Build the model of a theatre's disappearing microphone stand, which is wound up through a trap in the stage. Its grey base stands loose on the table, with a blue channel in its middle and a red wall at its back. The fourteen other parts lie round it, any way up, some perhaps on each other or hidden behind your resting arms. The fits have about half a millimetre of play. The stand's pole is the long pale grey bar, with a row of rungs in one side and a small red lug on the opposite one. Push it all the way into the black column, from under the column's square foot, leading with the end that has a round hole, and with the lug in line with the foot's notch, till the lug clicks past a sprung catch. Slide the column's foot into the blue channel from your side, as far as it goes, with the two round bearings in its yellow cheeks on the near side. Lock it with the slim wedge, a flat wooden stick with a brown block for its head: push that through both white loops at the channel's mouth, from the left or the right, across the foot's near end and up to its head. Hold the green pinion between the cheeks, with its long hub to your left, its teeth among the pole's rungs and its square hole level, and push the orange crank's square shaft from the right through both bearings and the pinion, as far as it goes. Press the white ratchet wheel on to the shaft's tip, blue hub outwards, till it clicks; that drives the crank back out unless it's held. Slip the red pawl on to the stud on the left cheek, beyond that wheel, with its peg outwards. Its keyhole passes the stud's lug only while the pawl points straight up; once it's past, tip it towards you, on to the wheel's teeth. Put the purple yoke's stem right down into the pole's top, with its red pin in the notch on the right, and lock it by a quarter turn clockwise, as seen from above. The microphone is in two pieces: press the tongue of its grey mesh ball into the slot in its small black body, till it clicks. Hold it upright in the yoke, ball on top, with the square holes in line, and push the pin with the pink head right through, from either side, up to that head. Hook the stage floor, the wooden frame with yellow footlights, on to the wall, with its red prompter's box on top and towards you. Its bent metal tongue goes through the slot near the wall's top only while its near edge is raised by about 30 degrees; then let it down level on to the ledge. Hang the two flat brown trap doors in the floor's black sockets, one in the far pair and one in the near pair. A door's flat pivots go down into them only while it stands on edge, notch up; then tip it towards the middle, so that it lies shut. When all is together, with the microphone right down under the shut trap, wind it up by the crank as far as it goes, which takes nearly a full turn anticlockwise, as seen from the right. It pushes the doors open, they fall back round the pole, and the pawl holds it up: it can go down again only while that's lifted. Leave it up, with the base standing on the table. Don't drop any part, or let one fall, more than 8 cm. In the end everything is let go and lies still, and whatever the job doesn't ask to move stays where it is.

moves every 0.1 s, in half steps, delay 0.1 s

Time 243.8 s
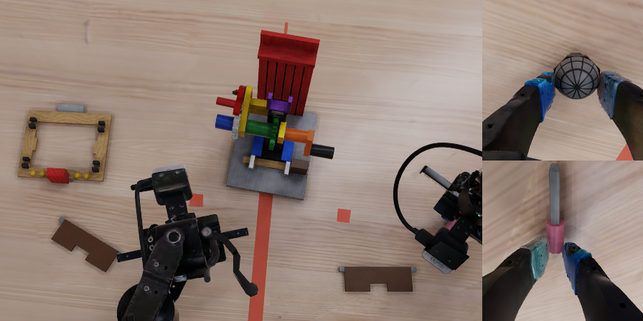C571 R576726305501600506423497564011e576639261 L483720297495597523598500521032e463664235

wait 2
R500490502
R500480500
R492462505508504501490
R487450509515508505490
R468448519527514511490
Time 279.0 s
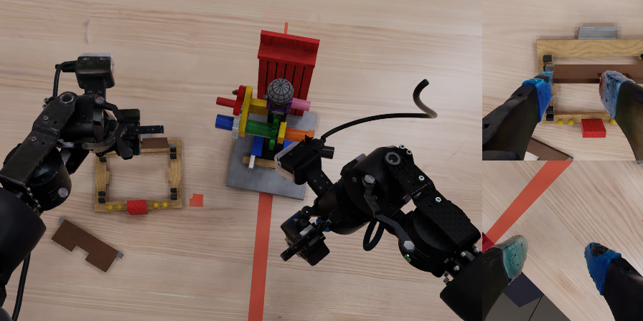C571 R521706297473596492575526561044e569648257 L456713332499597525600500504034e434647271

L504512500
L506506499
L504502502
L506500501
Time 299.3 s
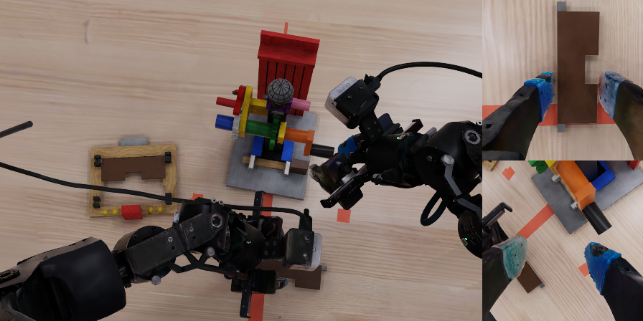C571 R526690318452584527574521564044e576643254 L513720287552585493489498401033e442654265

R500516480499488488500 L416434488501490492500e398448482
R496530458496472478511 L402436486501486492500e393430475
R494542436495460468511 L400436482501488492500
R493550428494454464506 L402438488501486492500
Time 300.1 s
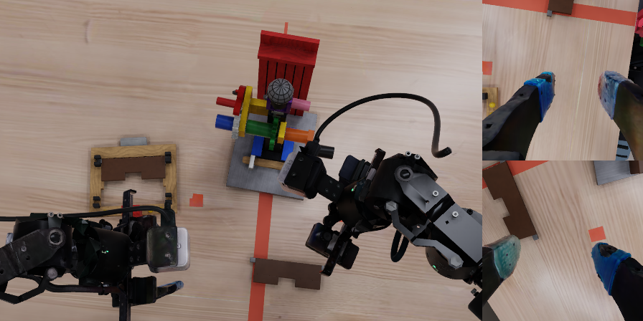C571 R526706298483598508539499592055e574645256 L481698283562579503505500400033e413630254

R491548427493456467500 L492494499
R492536443494466477500
R493526454494476484500
R498514476497488490500 L504498502
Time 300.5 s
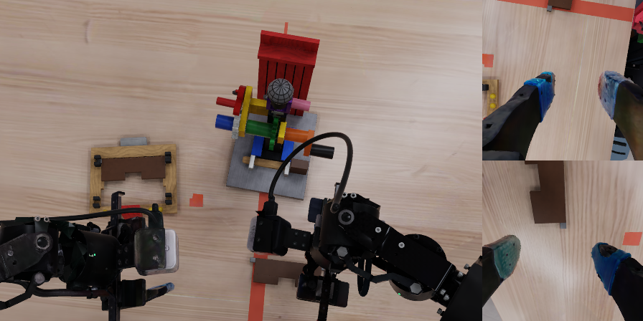C571 R525713288500600503516497599055e570648257 L479698282561579504506501400033e412627253

R498506484
R501502492 Le501494508
R501502494 Le499494508
R501504494
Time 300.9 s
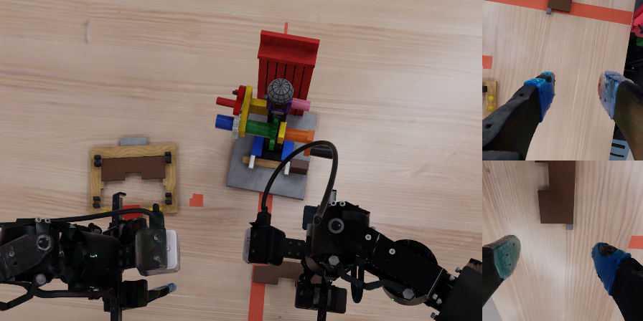C571 R524713287501600503514497599055e569648257 L480698282562579504506500400033e412627253

R501502494
R499502494
R499502494
R500502496
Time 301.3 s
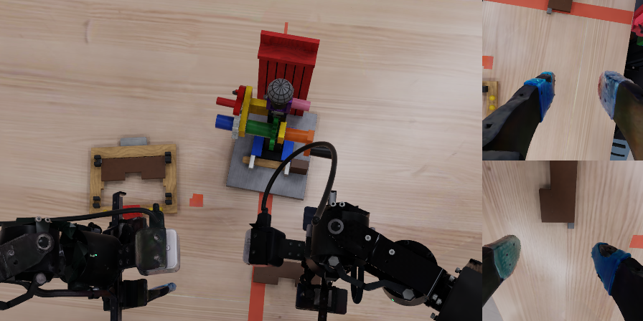C571 R524714287501600502514498599055e569648257 L480698282561579504506500400033e412627253

hold
hold
hold
R498522500502500500495
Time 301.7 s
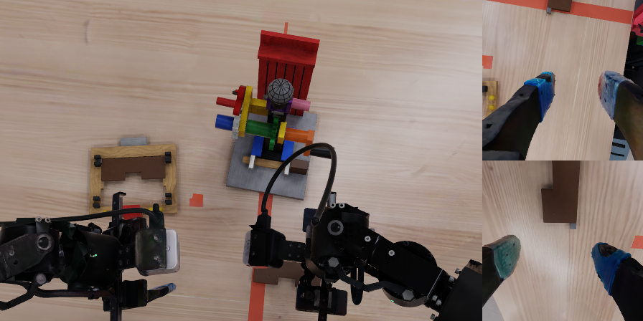C571 R524714286501600502514498599055e569649257 L480698282561579504506500400033e412627254

R498540502502500498495
R500544498
R502534500
R502526502e487514487
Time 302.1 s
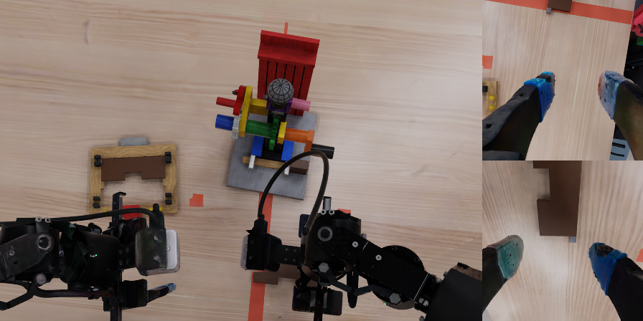C571 R524721287503600503514497599050e566650256 L480698282562579504506500400033e412627254

R502522500e487514487
R498520500
R500516504
R500514504
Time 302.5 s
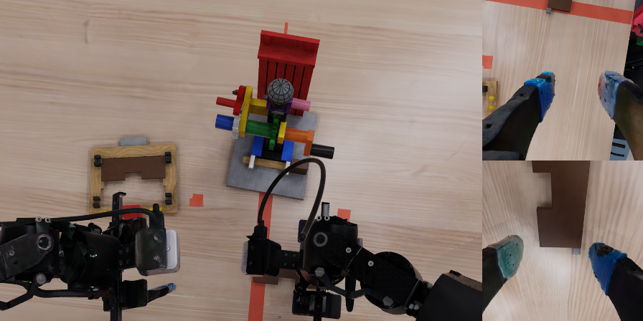C571 R524725286503600503513497599050e564652255 L480698282562579504506500400033e412627254

R500516502
R500516502
R500510500500502500460
R500504500500502500460
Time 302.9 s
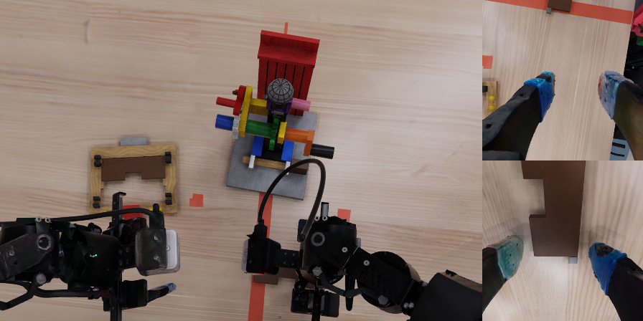C571 R523727286502600502513498599036e563653255 L480698282562579504506500400033e412627254

R504504504502502500464
R504504504502502500466
R504504504502502500466
R504504504502502500466
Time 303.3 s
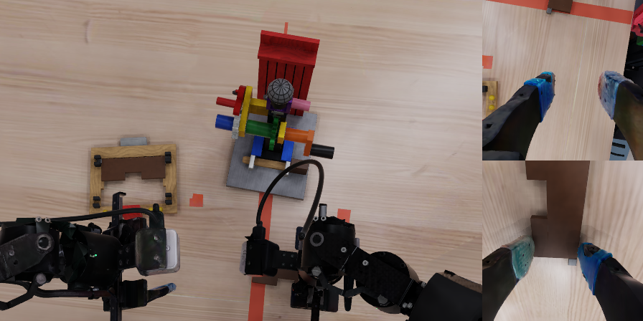C571 R523727286502600502513498599034e564653255 L480698282562579504506500400033e412627254

R504504504
R504504504
R504504504
R504504504
R502504504
R502504504
R505504506
R504504504
R504494504 L503504506503498492500
R504484504 L507506509507498485500
R498470504498508504490 L508518515511492475518
R492460505497512508490 L518520516514490462518
R487464509491522515490 L518528516516488458510
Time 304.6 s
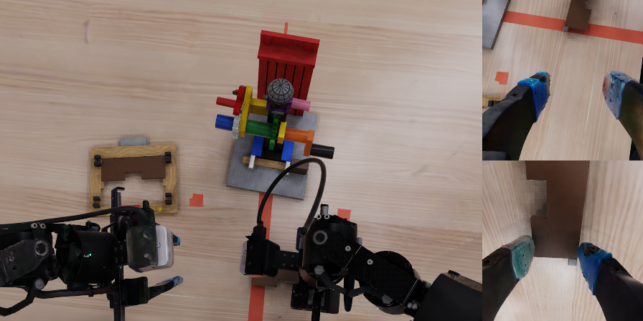C571 R523723285501600499516501599034e565652255 L483698286576564514511508401049e414630253

R479472508486532524490 L522530520519488454500
R479480512483538526490 L522534520519486452500
R479484512481542528490 L520534520519486454500
R479488512479544528490 L520532520518488456500
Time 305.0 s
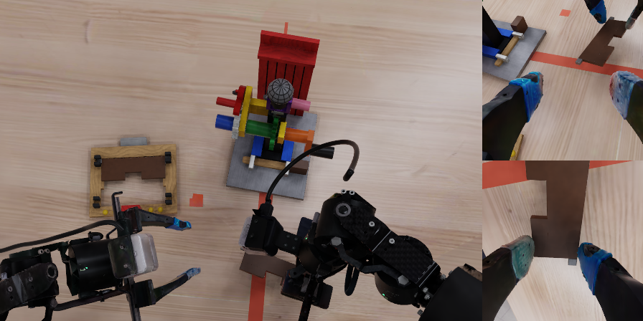C571 R518718285481597487536519591034e566652254 L488702292591529530525518405050e421642253

R477490510479546530490 L520530520516488458500
R477492508477546529490 L516526514511490471500
R477492506477544529490 L511522511508494483500
R477492508477544529490 L505512508505498493500
